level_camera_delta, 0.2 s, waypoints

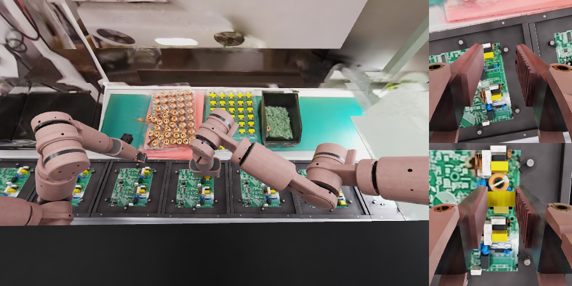R -28 644 294, 0 97 26, 100 0 0, 23. L -260 556 319, 6 94 34, 98 1 -20, 28. Base. Head 0 56. Camera 711, 0 82 57, 100 0 0

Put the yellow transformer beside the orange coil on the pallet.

R498511492499500500490 L500500500500500500501 B500500500
